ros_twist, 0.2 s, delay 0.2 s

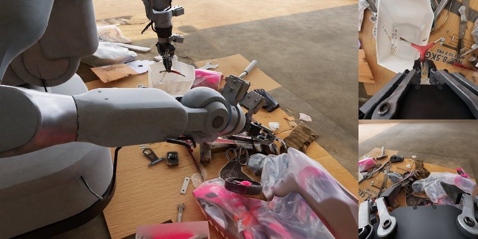R 417 -326 220, 78 24 -59, 28 -96 -2, 101. L 381 203 164, 9 -2 -100, 20 -98 3, 11. Camera -64 -801 718, 36 72 -59, 90 -44 1

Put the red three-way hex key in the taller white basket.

right_twist: {linear: {x: 0.000, y: 0.000, z: 0.000}, angular: {x: 0.00, y: 0.00, z: 0.00}}
right_gripper: {position: 0.101}
left_twist: {linear: {x: 0.009, y: 0.049, z: -0.076}, angular: {x: -0.01, y: 0.11, z: 0.36}}
left_gripper: {position: 0.000}
